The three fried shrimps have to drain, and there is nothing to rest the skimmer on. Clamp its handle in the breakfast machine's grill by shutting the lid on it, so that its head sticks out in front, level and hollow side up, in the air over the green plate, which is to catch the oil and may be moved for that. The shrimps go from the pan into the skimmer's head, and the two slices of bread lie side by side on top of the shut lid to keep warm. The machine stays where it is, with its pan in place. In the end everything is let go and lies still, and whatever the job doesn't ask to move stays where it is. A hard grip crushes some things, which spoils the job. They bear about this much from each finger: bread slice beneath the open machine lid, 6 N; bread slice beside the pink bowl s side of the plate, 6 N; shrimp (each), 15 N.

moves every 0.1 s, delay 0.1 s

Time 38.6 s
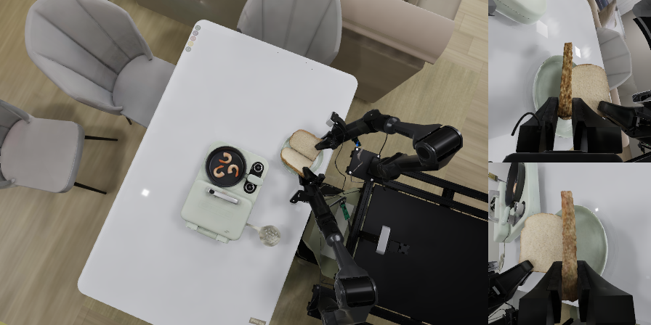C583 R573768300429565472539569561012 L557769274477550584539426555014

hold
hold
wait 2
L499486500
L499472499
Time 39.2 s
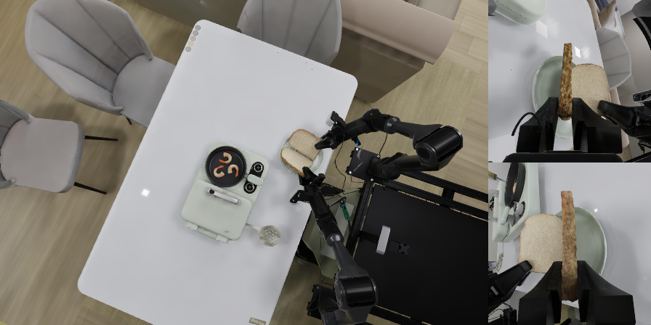C583 R572767300429565473539568562012 L557768275477550584539426555014

L485460498500497498500
L472456497500494496500
L455460494500491494500
L443465491500489493500
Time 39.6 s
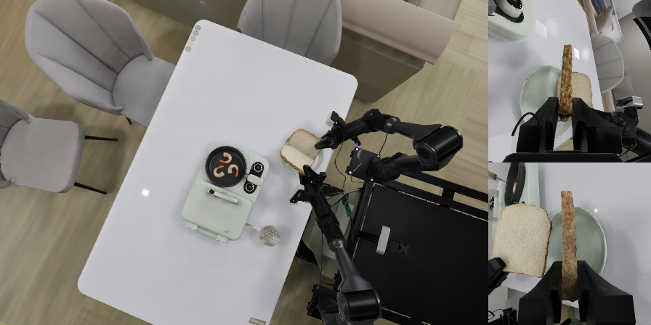C583 R572767300429565473539568562012 L553755275476549583535424555014

L439468487500489492500
L439468485500490491500
L447473485500492491500
L454479486500493492500
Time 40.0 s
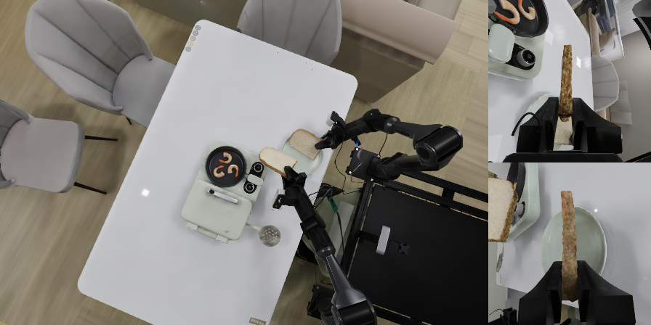C583 R572767300429565473539568562012 L536744273470550581523421557014

L458484487500494492500
L473491491499496494500
L473492490499497494500
L468492488500496493500
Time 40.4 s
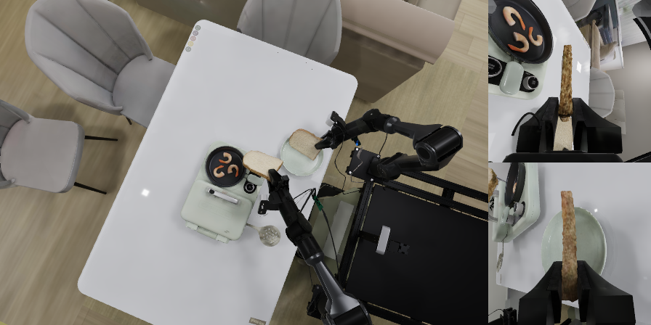C583 R572767300429565473539568562012 L520736269467551579513419558014

L463491487499496493500
L471496490500497494500
L472499489499497493500
L469503488499498492500
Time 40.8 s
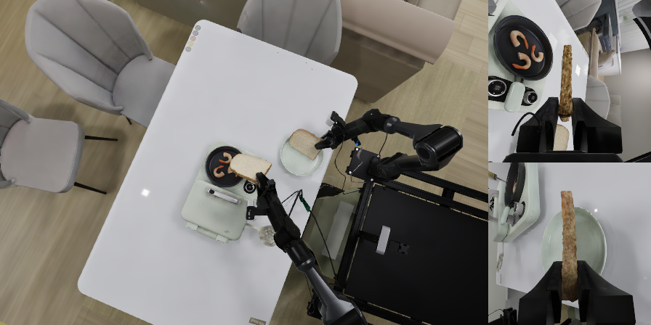C583 R572767300429565473539568562012 L510730265465551579507418557014

L464501486499497490500
L472503489499498492500
L473503488499498491500
L472503486500499490500
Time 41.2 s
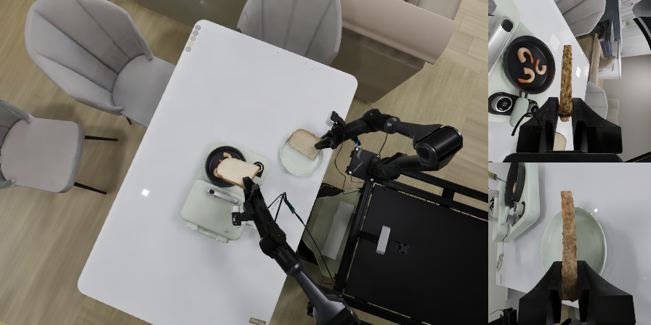C583 R572767300429565473539568562012 L500728262465552578502418557014

L467502483501499489500
L475504486501499491500
L476503485501499492500
L475501484501500491500
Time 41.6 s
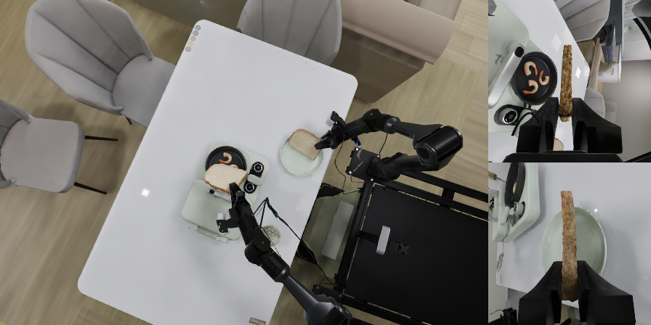C583 R572767300429565473539568562012 L488726256466554577496417556014

L471500481502500490500
L479501485502500491500
L480501482502501491500
L480499480503502491500
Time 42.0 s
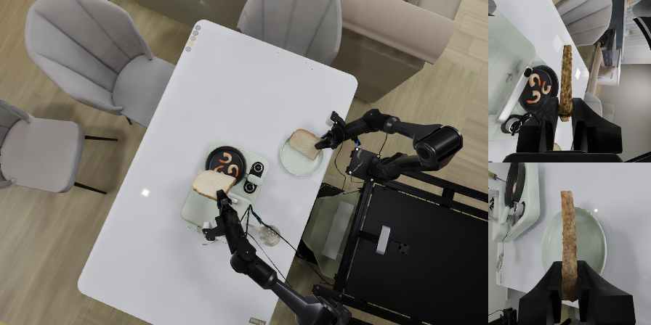C583 R572767300429565473539568562012 L479724251466554577492417555014

L478497477503502491500
L484499482503501492500
L485498480504502492500
L485497477504503492500
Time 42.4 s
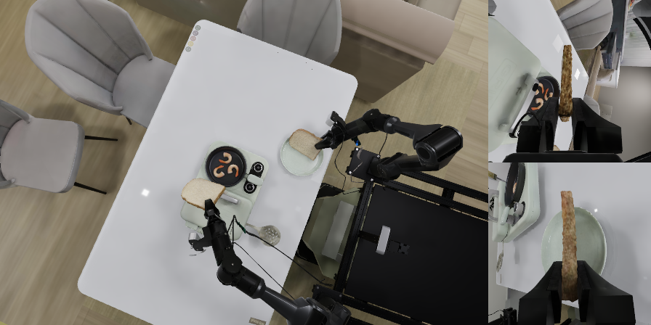C583 R572767300429565473539568562012 L469723243467555577488417554014

L483494474505504492500
L489496480504503492500
L491507481505503493500
L492517480505504493500
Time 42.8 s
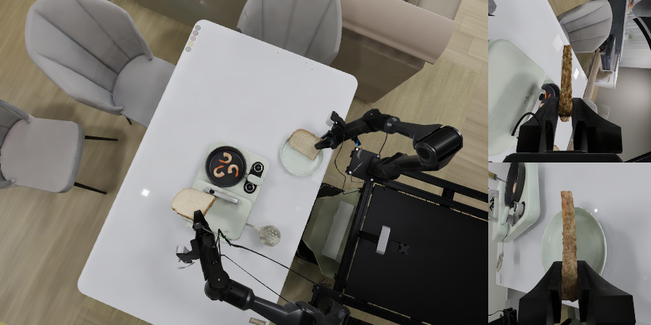C583 R572767300429565473539568562012 L462721234468554578486416553014

L497516488505505493500
L501524494505504492500
L507528502504503493500
L509528506504503493500
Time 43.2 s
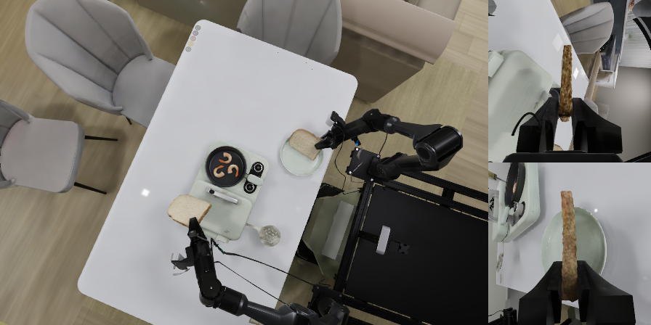C583 R572767300429565473539568562012 L458726229470554579486416552014

L508519506505502494500
L508513507505502495500
L508513507505502495500
L508512507505503494500
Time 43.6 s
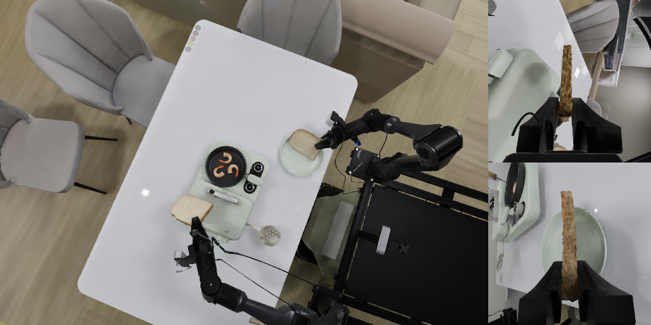C583 R572767300429565473539568562012 L458733229470554578486416553014

L509511507505503494500
L509510507505503494500
L509511507505502494500
L509510507506502494500
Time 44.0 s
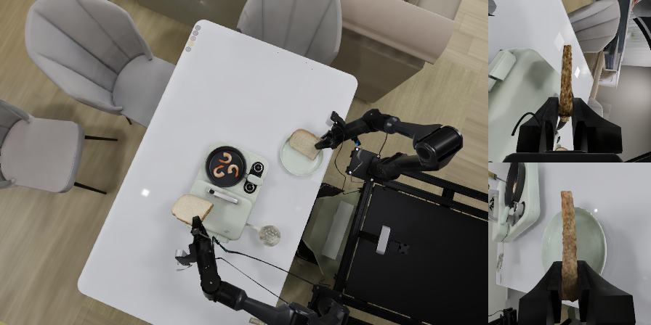C583 R572767300429565473539568562012 L458736229470554579487416553014

L510510507506502493500
L510507507505503493500
L510504507505503493500
L510502507505503493500
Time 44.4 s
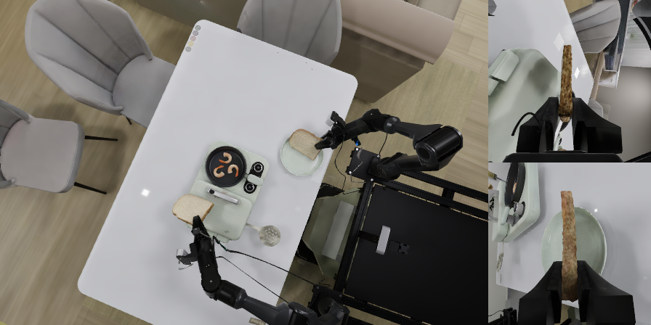C583 R572767300429565473539568562012 L458739229470554579486416552014

L510501507505503494500
L510500507505503494500
L510500506505503494500
L510500506504503494500
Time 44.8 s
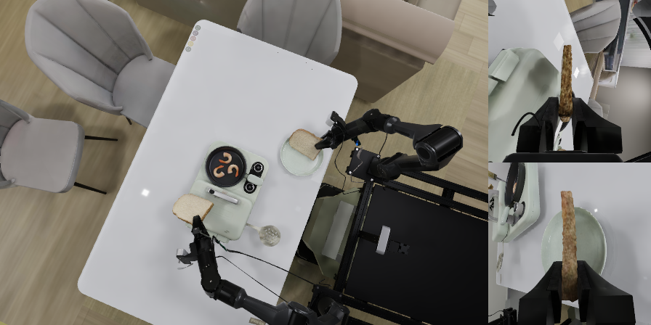C583 R572767300429565473539568562012 L458740229470553579486416552014

L509501504503503496500
L507501502502502497500
L504501501
hold
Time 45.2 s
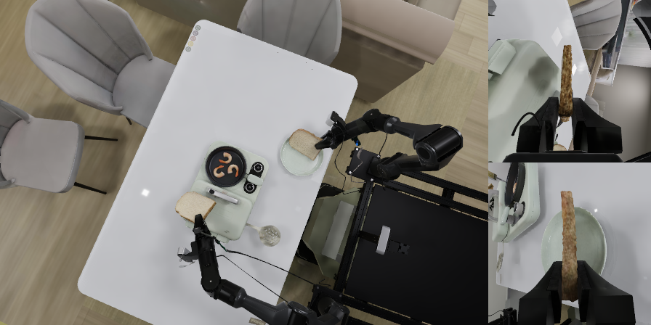C583 R572767300429565473539568562012 L460740231473552581483414549014

hold
hold
L500503500500497500500
L500507501500494500500
L501509502500491500500
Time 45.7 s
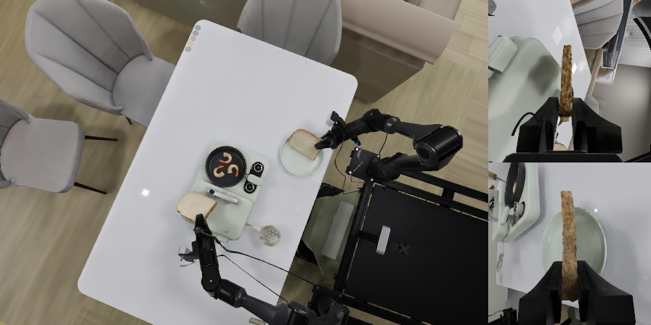C583 R572767300429565473539568562012 L461742231474552581481415549014

L499505502500489502500
L497500501500492502500
L496498499500495502500
R500487500 L497502495500497502516
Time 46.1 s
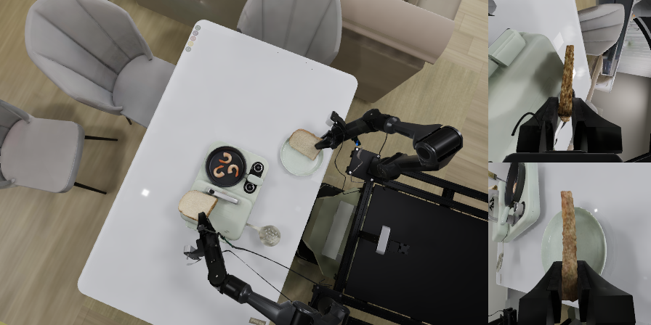C583 R572767300429565473539568562012 L462744232468552579477415547014

R500473500 L499506493500498502516
R491465495499499498500 L500508491499499502525
R482464489496498495500 L499507491499499502517
R481472488496498494500 L498504492499499502509
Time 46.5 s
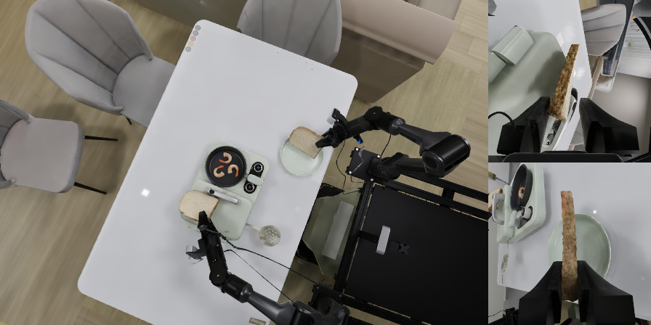C583 R571759300430566473539567563012 L463748231468552579476415546041

R477477487496500494500 L499503489500498503511
R472479485497500495500 L500502487500498503511
R467479484497501495500 L501502486499499502505
R475485493499503497500 L499499490
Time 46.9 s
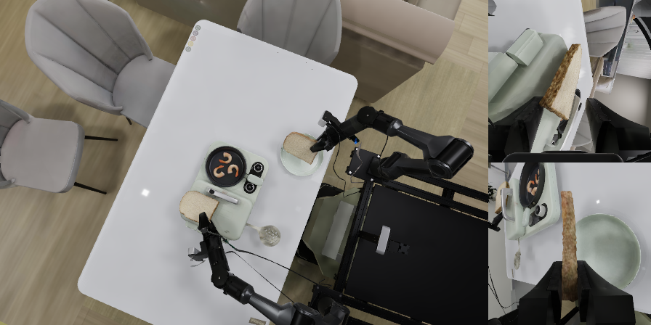C583 R563751294436569466540568562012 L464750229467552579476414546056

R475486493500505499500 L501498488
R473484491500506500500 L504498486
R467479488500506500500 L505498483
R474484495501506501500 L504497487
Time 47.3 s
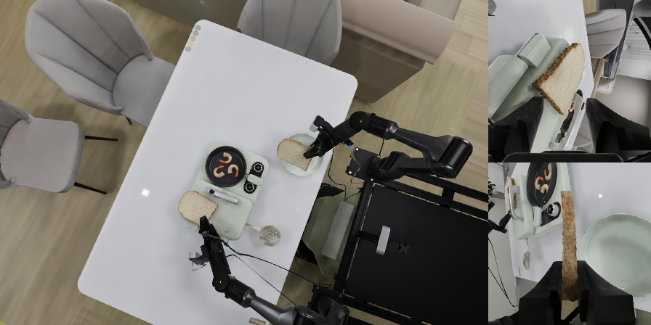C583 R556746287439570463542568560012 L465751225466552578476415546056

R474483494501507501500 L504493490
R472481492501507502500 L506489492
R467476488500507503500 L507486491
R473481495501507504500 L507490493
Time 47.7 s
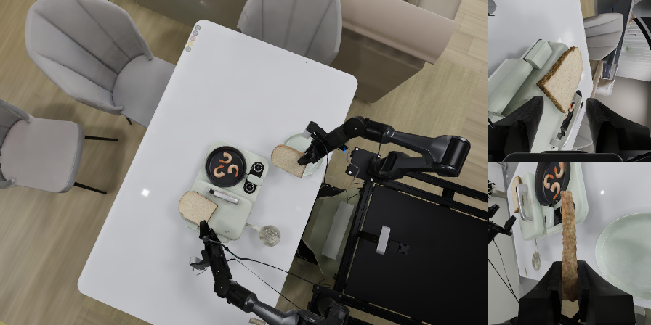C583 R550742281441571462543568559012 L465749222464552578477414546056

R468477489500507505500 L511482483498501502500
R460470482499508506500 L515473473496501504500
R457467478497508507500 L516471467494500508500
R458467479497509508500 L515476467492499510500
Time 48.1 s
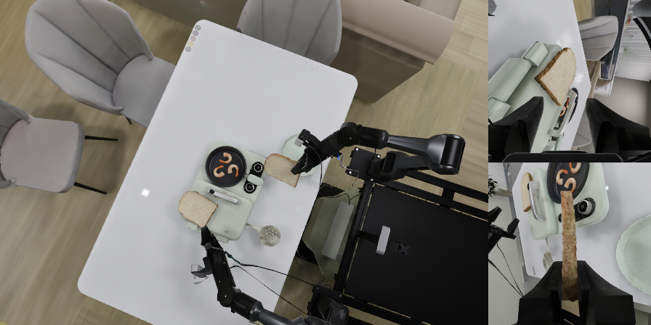C583 R542735271442570458544570556012 L467741217461551577480414546056

R461469481497508508500 L515484468490498511500
R460470482497509508500 L514490468489497512500
R460469481497508509500 L512493466488496513500
R459469481497509510500 L510495466488495513500
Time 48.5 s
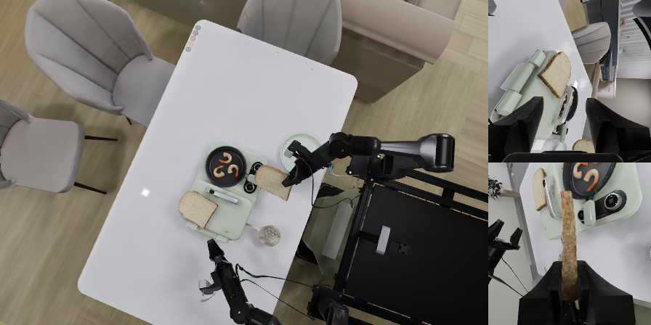C583 R533729260442568455545573551012 L473732207454550573489415552056

R458470481497509510500 L510497466487495512500
R457470480496509511500 L511499465487495512500
R456470480496508511500 L512500465486494512500
R455472480496508511500 L513503465486494511500
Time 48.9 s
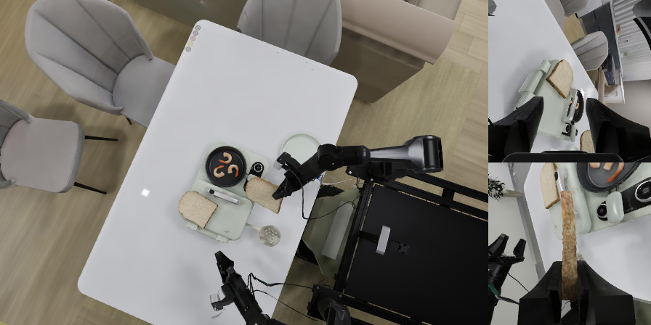C583 R526727251443567453547574548012 L478727199445550567498419559056

R454473479496508511500 L513505465485494511500
R454474480496509512500 L512507465485495510500
R455474478495508513500 L512509465484494510500
R456473477495508513500 L513510464484494510500
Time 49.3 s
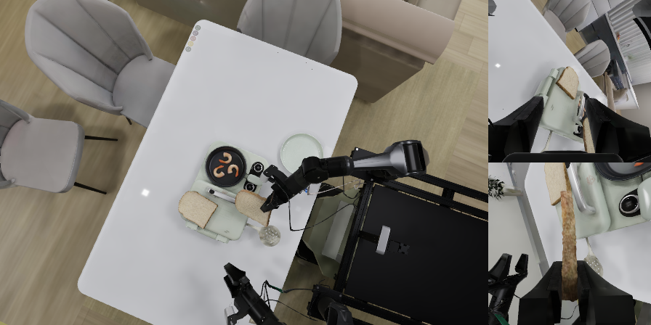C583 R515728239444566450550575544012 L485724189434548558507427568056

R457472476495508513500 L513512464483494509500
R459472475495508514500 L514514464483494508500
R461472474494508515500 L514515464483493508500
R463470475494508515500 L513517465482493507500
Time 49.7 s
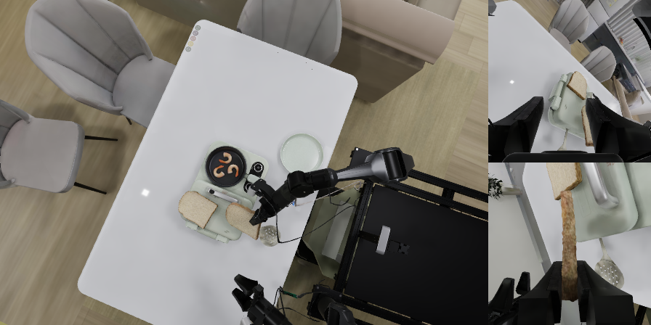C583 R507733228446566448552575541012 L493723179425545549512437577056

R467476482494508516500 L505516474486495504500
R472479491495508516500 L497515483490496501500
R475478498496508517500 L492515489493498499500
R478471503497508517500 L491515491494497498500
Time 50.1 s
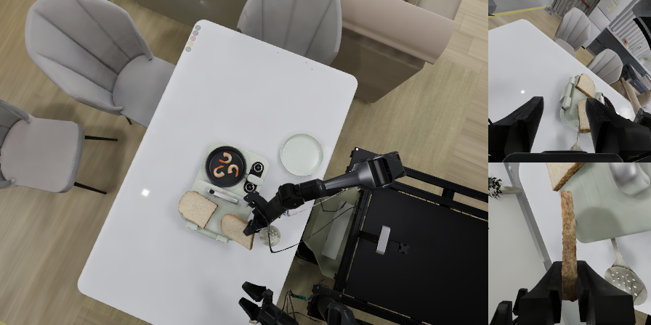C583 R502740219446565446553576538012 L497723174420543542514445582056

R480470505497508516500 L491515492495497497500
R481469507497507516500 L491515492495497497500
R482471507498507515500 L493514493496498497500
R483473508498507515500 L495511496497499497500
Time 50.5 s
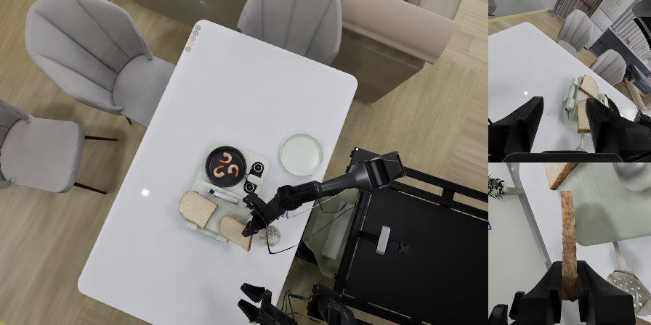C583 R501743218445563445552577537012 L496724172420544540512447584056

R483474509498508514500 L497507498
R483475509499508514500 L498503499
R483476509499508513500
R484477509499507513500
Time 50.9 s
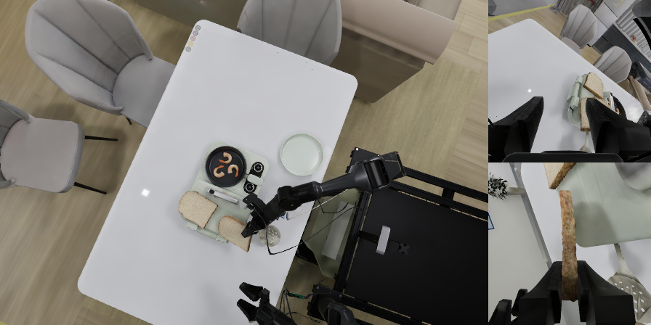C583 R500745217444562445550578536012 L495727171421547539511449585056

R484476510499507512500 L499498500
R485474511500507512500 L499498500
R485472512500508512500 L500498500
R485471512500508512500
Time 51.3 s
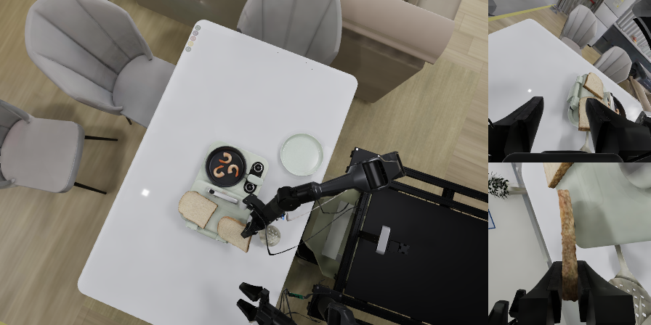C583 R500746217444561444550579536012 L495727171421547538511449585056

R485471512500508512500
R485470512500508512500
R486472512500507511500
R487473510499506510500
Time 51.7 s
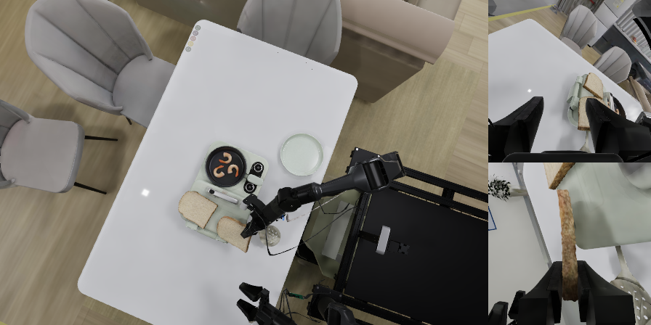C583 R500746217442560445549579536012 L495727171421547538511449585056

R489477508500505508500
R492484506500503506500
R495490504500502503500
R497495502
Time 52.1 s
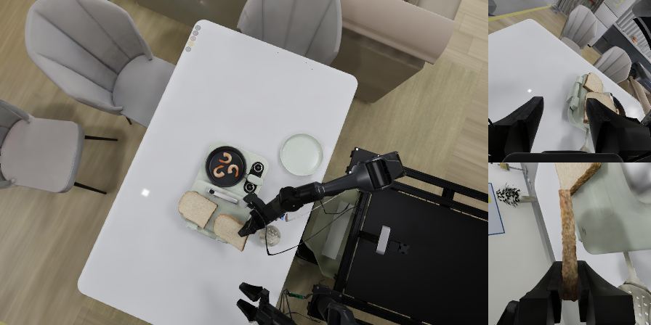C583 R497741219436556448545583534012 L495727171421547538511449585056

R498496501
R498497501
R499498500
hold
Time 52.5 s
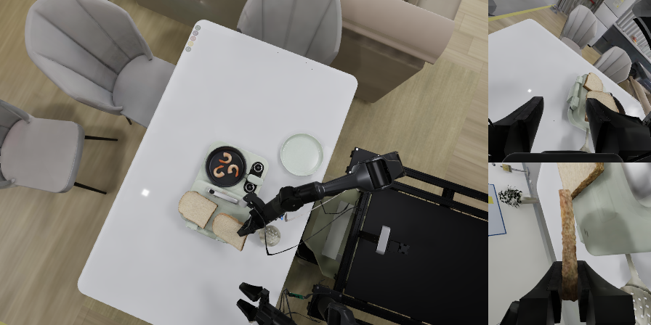C583 R496740219435555448544583533012 L495727171421547538511449585056

hold
hold
R499506502
R498511503
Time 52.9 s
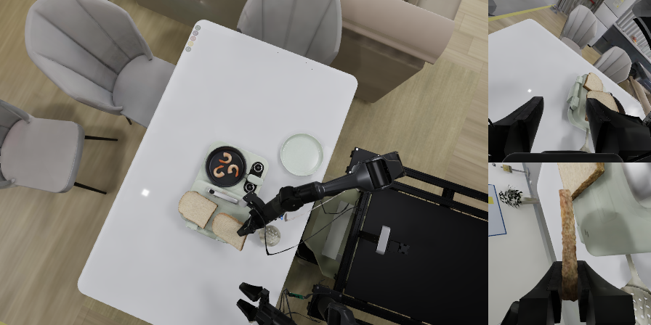C583 R496740219435555448544583533012 L495727171421547538511449585056

R497515505
R497521506
R498520504
R500517501
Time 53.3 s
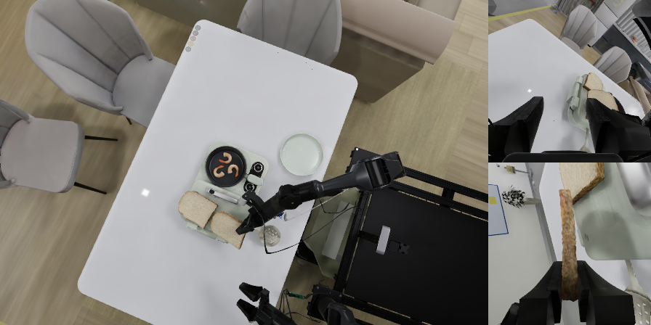C583 R495741221433554448542584533012 L495727171421547538511449585056

R503515501500500498514
R505515502500499498514
R507517503500499498525
R508515503499499498518
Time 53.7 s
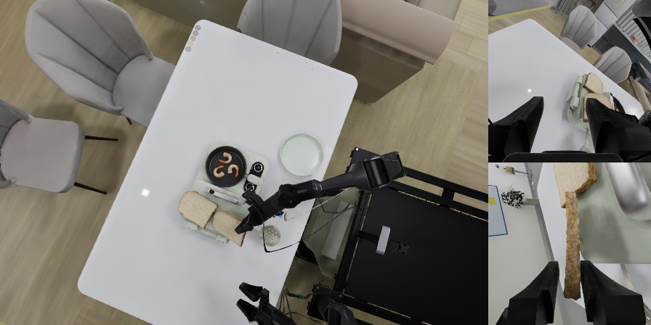C583 R495744222433554449542584534029 L495727171421547538511449585056

R510513505499499498523
R512511505499499498515
R516509508500499498507
R520508510
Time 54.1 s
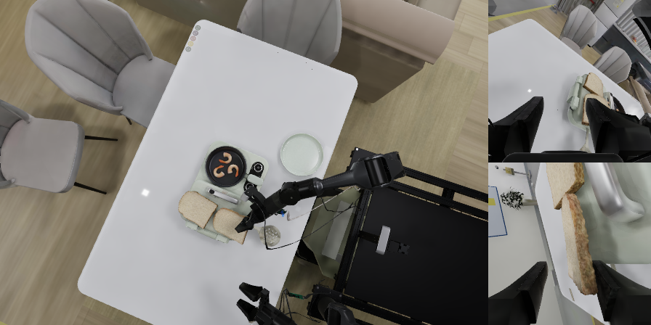C583 R497747224433554449543584533055 L495727171421547538511449585056

R523508511
R524508511499498498500
R522501509499497497500
R520494506498497497500
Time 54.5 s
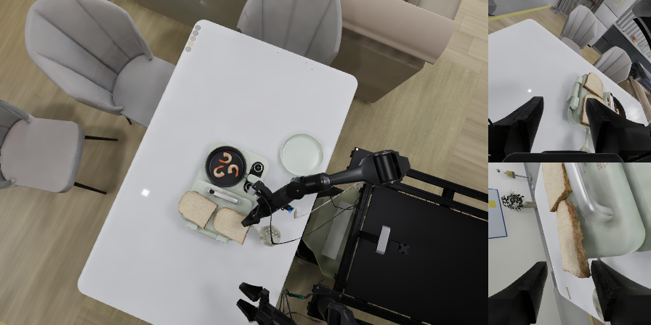C583 R503746230432554451542584533056 L495727171421547538511449585056

R526487511500493497500
R534486516503489497500
R537499521508482497500
R537513522511478497500
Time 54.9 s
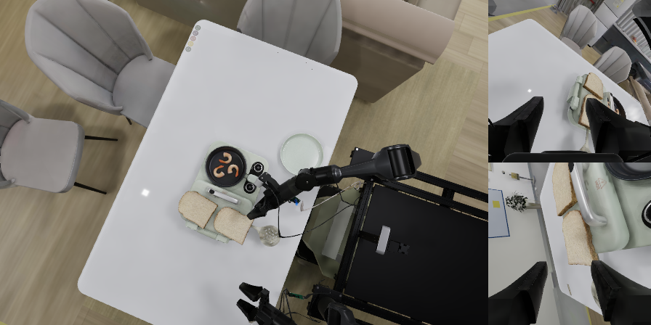C583 R508738237431553451539585537056 L495727171421547538511449585056

R535525522513475496505
R535530522513474496505
R535530522512474496505
R536529521511474497500
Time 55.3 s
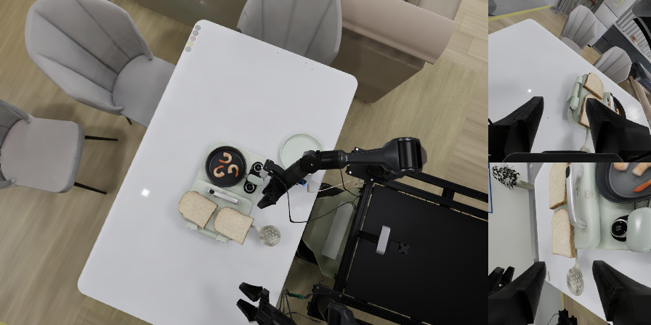C583 R516739248440560447527577557060 L495727171421547538511449585056

R536528521511474497500
R537527521510474496500
R537527521510475495500
R537527520509475495500
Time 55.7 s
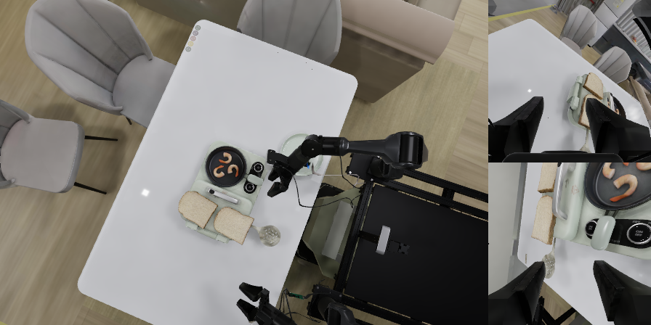C583 R524744259451568446510566574062 L495727171421547538511449585056

R537526520509475495506
R537525520509475495505
R536524521508475495505
R536524521508475495500
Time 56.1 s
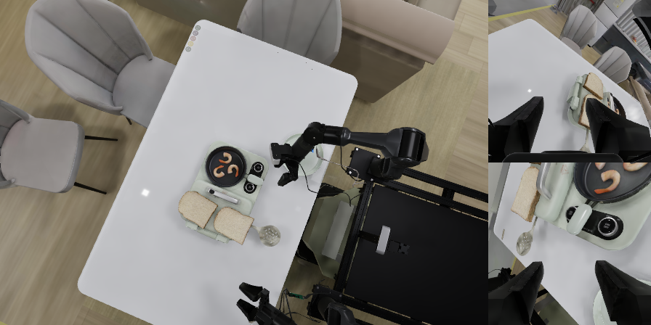C583 R532748270462577449490552585067 L495727171421547538511449585056

R536524521507475495500
R537525520507476494500
R537525520507476493500
R538526519507476493500
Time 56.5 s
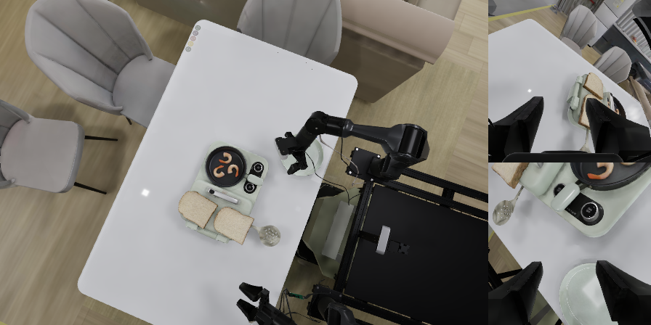C583 R539752281470584455469536588069 L495727171421547538511449585056

R538526520506476493505
R539526520506476493505
R540527519506477492505
R541528518506477492500
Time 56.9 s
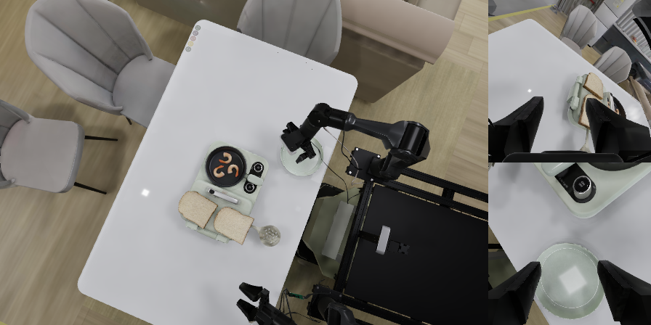C583 R546756293477591464448519583074 L495727171421547538511449585056

R542529518506477491500
R541529519506478491500
R541529520506478492500
R540529521507478492500
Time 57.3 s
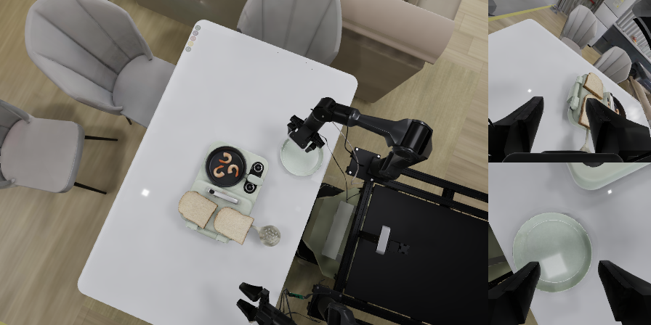C583 R554759303483595475430507571076 L495727171421547538511449585056

R540530521507478493506
R540531521507479492506
R537535517505481492500
R533538511503484492500
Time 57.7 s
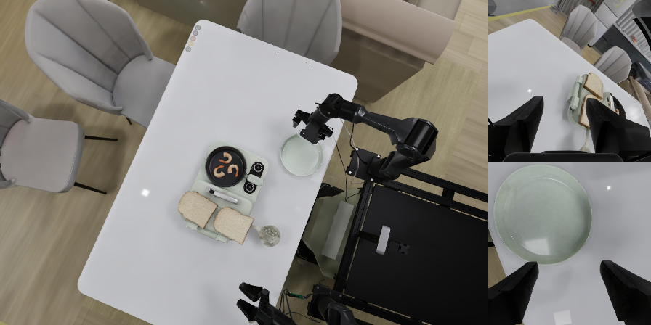C583 R561763314485598487416494554081 L495727171421547538511449585056

R529538505501487492500
R525532498498491491500
R520531491495495490500
R518532487493498490500
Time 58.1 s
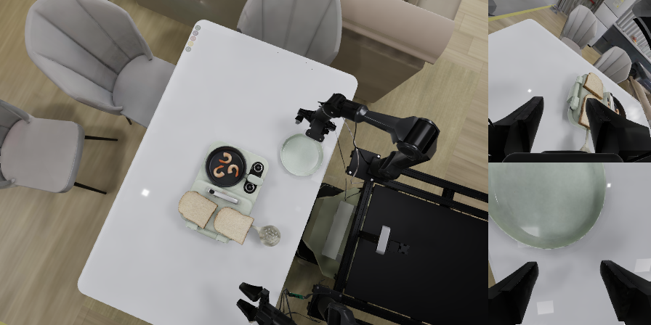C583 R565768319484599494410488543081 L495727171421547538511449585056

R518535485492499489500
R518535484492499489500
R518534483492498489500
R518533482492498489500
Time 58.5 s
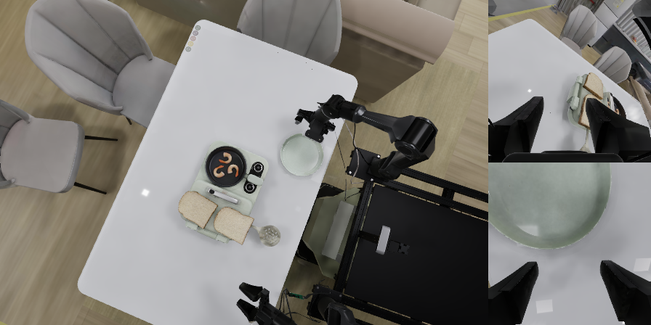C583 R565771320484599495410488542081 L495727171421547538511449585056

R518532482492498489500
R518532481492499489500
R519529482491499489500
R519527482491499489500
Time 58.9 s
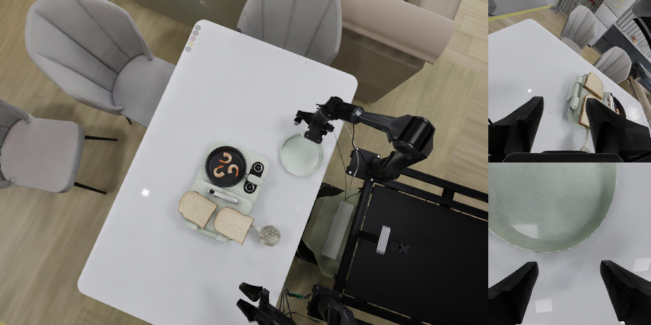C583 R565774319485599496410488542081 L495727171421547538511449585056

R519525483491499489500
R519524482491499490500
R519523482491499490500
R519523482491499489500
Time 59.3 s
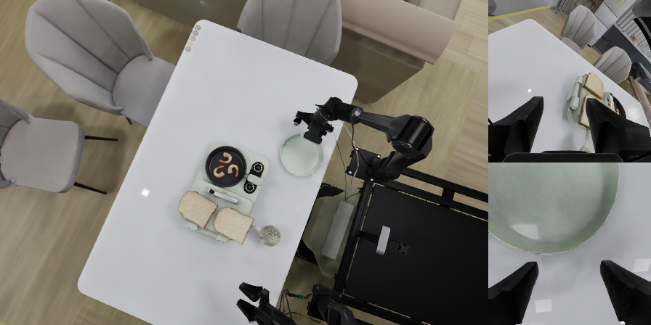C583 R565776319485599495410488541081 L495727171421547538511449585056

R516518486493499491500
R512511489495500494500
R508505493497500496500
R504502496498500498500
